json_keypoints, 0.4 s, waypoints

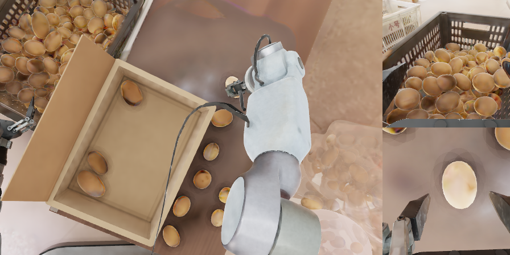R 579 -413 64, 6 2 -100, -44 90 -1, 69. L 543 207 103, 95 -16 -27, -16 -99 0, 101. Camera 437 -155 1000, 2 -12 -99, 0 -99 12
{"right": {"points": [572.2, -414.6, 184.1, 598.5, -452.8, 64.7, 559.4, -372.3, 63.9]}, "left": {"points": [429.0, 226.5, 135.5, 532.8, 147.5, 102.9, 552.8, 267.2, 102.4]}}

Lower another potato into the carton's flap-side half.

{"right": {"points": [574.7, -411.3, 150.1, 604.6, -447.7, 30.9, 558.7, -369.9, 29.8]}}
